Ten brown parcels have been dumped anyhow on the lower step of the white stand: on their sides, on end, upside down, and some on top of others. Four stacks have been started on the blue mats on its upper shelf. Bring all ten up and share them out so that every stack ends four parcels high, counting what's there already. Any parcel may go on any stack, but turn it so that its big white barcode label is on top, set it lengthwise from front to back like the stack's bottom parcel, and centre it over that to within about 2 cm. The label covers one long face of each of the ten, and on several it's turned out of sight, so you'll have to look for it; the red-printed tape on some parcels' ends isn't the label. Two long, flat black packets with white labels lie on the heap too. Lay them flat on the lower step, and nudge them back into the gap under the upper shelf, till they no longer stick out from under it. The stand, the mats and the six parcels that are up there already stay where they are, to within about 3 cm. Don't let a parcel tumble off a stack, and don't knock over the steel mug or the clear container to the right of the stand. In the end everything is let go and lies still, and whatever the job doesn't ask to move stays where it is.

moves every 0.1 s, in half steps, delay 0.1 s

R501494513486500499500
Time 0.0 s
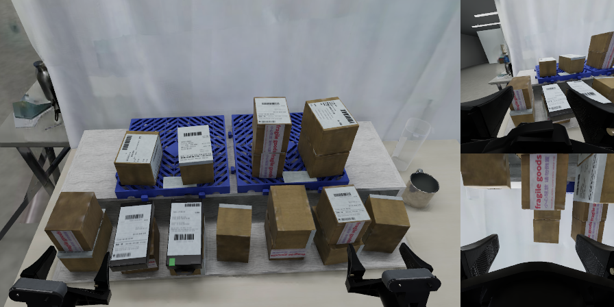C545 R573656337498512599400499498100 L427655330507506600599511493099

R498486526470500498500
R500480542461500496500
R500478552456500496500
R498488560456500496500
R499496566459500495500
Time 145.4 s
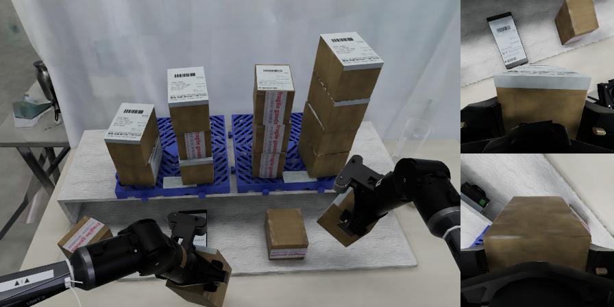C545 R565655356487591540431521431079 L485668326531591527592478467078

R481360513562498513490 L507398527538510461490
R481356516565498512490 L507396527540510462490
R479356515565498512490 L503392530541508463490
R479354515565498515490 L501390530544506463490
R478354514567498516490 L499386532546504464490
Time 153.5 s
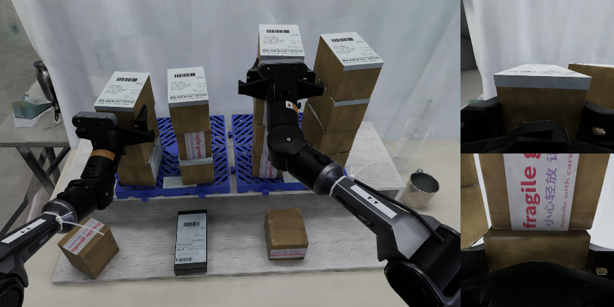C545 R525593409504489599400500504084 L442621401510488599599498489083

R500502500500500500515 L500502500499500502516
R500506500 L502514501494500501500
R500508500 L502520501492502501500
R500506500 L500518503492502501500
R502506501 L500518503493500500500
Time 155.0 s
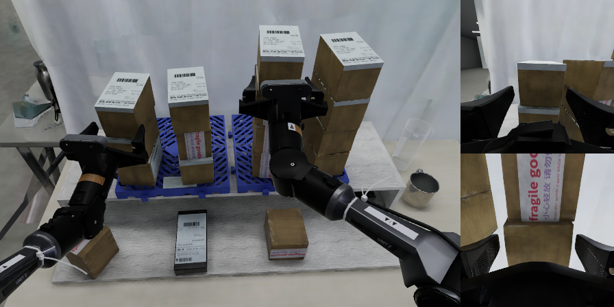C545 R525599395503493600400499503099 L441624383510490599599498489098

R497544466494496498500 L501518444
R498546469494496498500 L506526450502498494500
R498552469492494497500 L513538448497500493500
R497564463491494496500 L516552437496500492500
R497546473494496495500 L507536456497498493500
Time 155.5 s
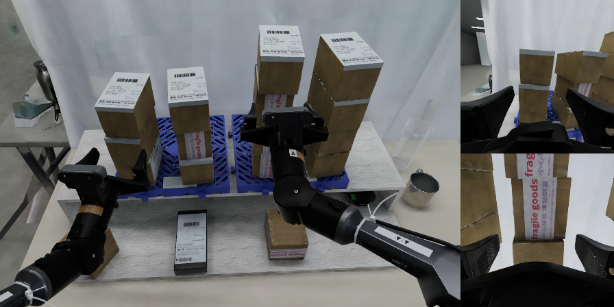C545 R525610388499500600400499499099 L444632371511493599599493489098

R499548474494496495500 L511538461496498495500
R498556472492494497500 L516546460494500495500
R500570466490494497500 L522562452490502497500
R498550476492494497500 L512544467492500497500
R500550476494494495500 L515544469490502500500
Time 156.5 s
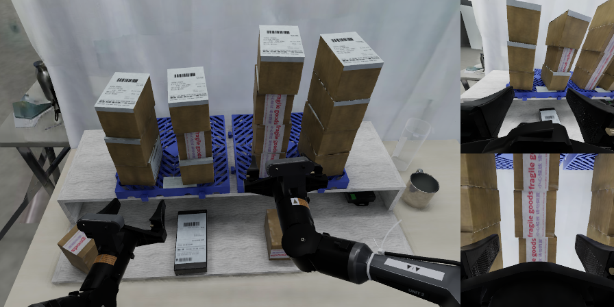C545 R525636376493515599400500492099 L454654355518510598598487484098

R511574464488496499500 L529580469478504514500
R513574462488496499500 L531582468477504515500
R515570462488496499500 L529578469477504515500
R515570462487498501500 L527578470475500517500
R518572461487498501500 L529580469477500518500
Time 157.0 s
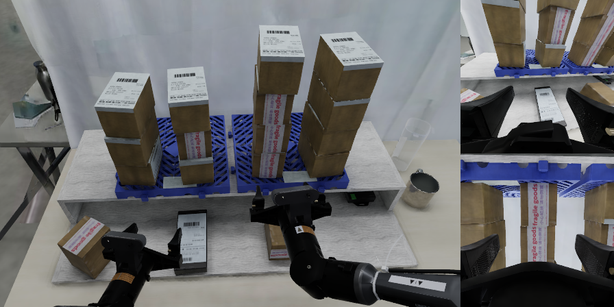C545 R528651368490525596400499490099 L462670349521529594598492481098

R520570462487500501500 L530576472477498518500
R521574464486502499500 L530572475479494515500
R521576464483502500500 L533572475479492512500
R523576465483504500500 L532572473479490512500
R523584465482504497500 L532572473480486508500
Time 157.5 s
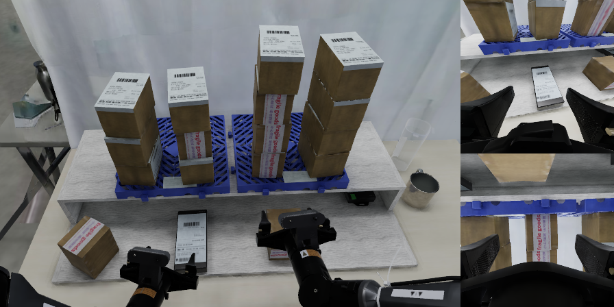C545 R532664360489534593401495491099 L468685343514546588599499484098

R520586465482504494500 L532574473479482505500
R519580470483506493500 L529572474480482503500
R515558479487506493500 L518552481486486502500
R515550483490506493500 L513544485487488501500
R515546486491504491500 L511538488490488500500
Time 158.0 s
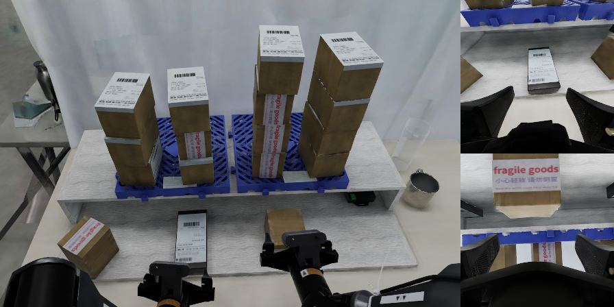C545 R534677355492544590400495494099 L473696339505556583600500494098

R515546486494504491500 L512538487491488499500
R515540489494504491500 L509534487493490500500
R513534492496502492500 L507530490493492500500
R512530494496502492500 L506526492494494501500
R510528493496502492500 L506524492494494501500
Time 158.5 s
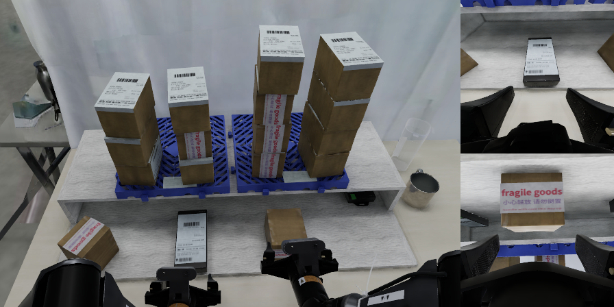C545 R536684353495548588400496496099 L475702337500560580600499501098

R509526491496500492500 L506522492496494499500
R510526493496500492500 L506522492496494499500
R510524493496500492500 L503520492
R509518494497500493500 L502514494
R508514496497500493500 L501510496
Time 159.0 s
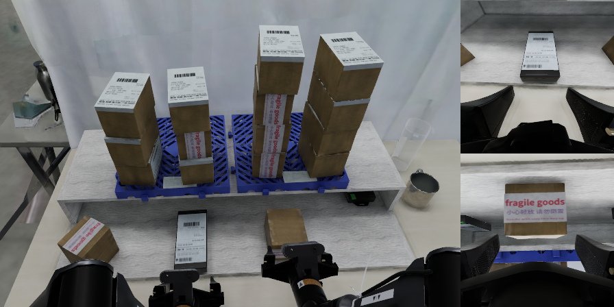C545 R536686352496549587400497497099 L476705337498561579600498504098

R508512496499500494500 L501508496
R507512497497500493500 L501508496
R507512497497500493500 L501508496
R507510497499498494500 L500506497
R505508496
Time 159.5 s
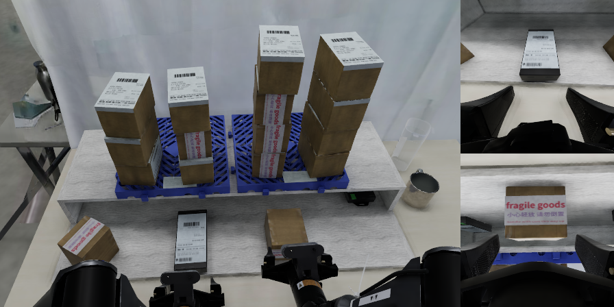C545 R537687352497550587400499497099 L476706336498562579600498504098

R503504500
hold
R497498500
R497498500
hold
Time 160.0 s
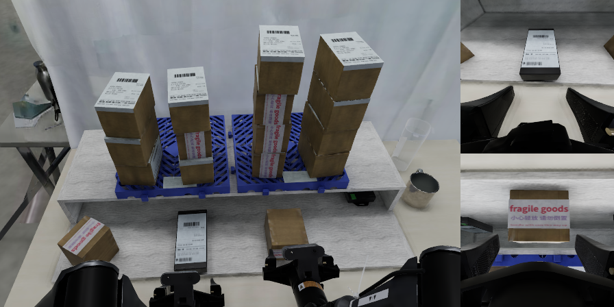C545 R537688352497550586400500497099 L476706336498562579600498504098

hold
hold
hold
hold
R499500504 L500498500499500502460
R499502509 L500498500499500502460
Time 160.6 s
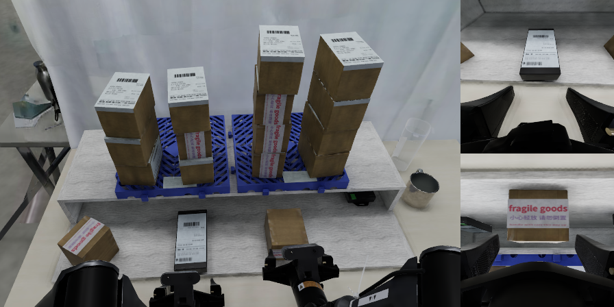C545 R537688352497550586400500497099 L476706336498562579600498504085

R496504512 L499498514502500501465
R497506515502498501500 L498498530504500501484
R494508518 L497498545507500500494
R495508521 L498498558509502501500
R495510524 L498496570510502500500
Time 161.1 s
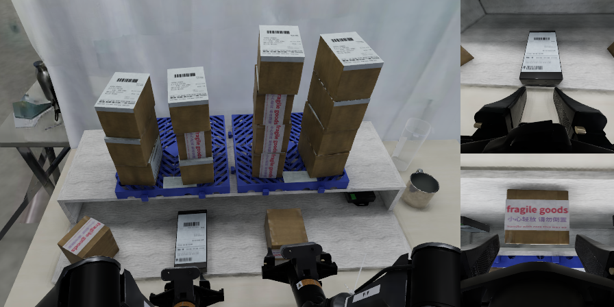C545 R537690354496549587400501495099 L476706341497560580600499505050

R496512526 L500494582512502501500
R493514527 L499492590514502501500
R490512527 L500492596516502502500
R489508522 L499492573514502501500
R491508523 L498488575514502501500
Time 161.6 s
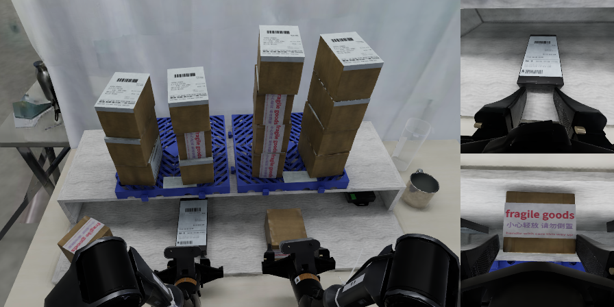C545 R537692359496549587400501495099 L475707357496556583600499505050

R492510524 L495486583514502501500
R493510520 L497486569514502501500
R492510521 L498486575514500501500
R492510524 L496486581516500502500
R494508523 L497486569514500501500
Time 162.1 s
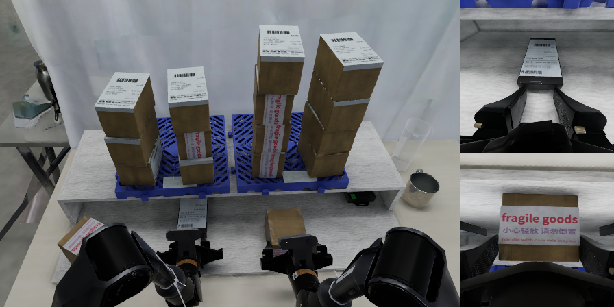C545 R537695362496549587400501495099 L475707370497551586600498505050

R492508521 L496486571516502502500
R492508521 L494486570515502503500
R494508523 L496486571513502502500
R495504516 L495484551512500501500
R495504514 L497486542510500503500
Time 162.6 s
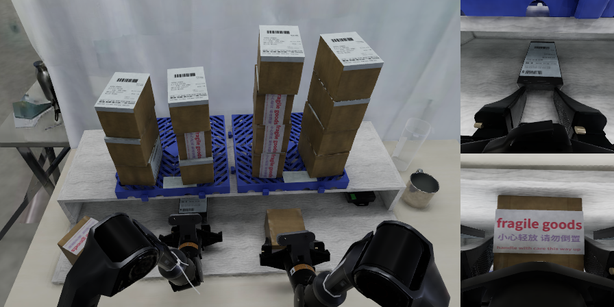C545 R536697365496550587400501495099 L474707382497545589600498505050

R495502514 L496488539510500503500
R494502515 L496486539510502503500
R495500514 L496486536509502501500
R495500514 L494484533509500501500
R496500512 L496486529509500501500
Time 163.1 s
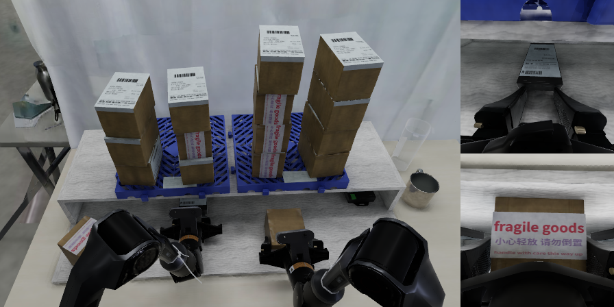C545 R536698367496550587400501494099 L474707388497543590600498504050

R496500512 L496486529508500503500
R496502512 L496486529508502503500
R495500511 L497486525508502503500
R496498509 L496488519506502502500
R496496509 L498488513
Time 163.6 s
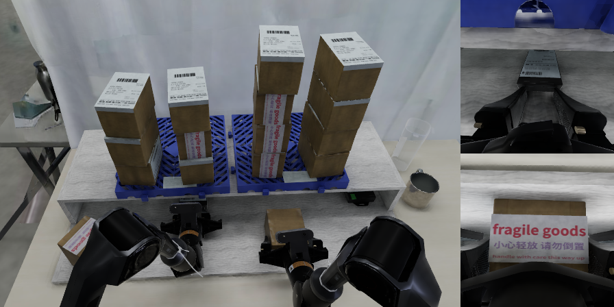C545 R536698367496550586400501494099 L474707391497542591600498504050

R496496509 L497488510
R497496508 L497490510
R496498505 L497488510
L497490508
L498492506
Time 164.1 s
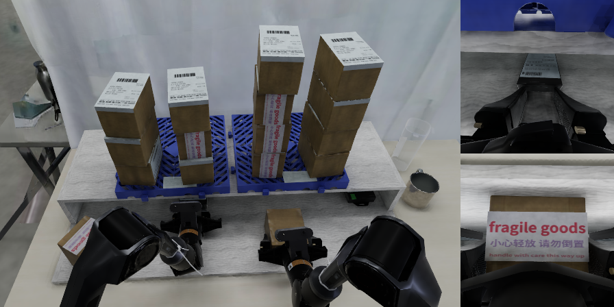C545 R536698368496550587400500495099 L474706392497541591600498503050

L499492504
L499494502
L500496500
hold
hold
